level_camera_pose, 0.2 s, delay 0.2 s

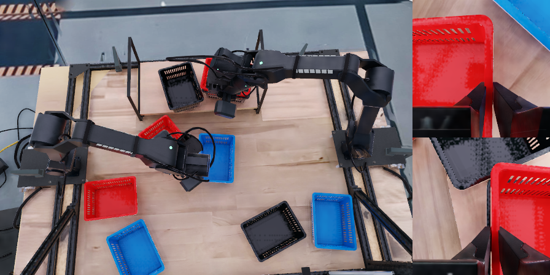R 32 837 471, -42 87 26, 17 -20 96, 5. L -90 909 268, 7 95 32, 61 21 -76, 5. Camera 966, -1 94 35, 100 1 0
R508709368458587526517480596005 L477727317507595532561521424005

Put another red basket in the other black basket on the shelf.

R508706362455586525516480597031 L476720317507595532561521424000
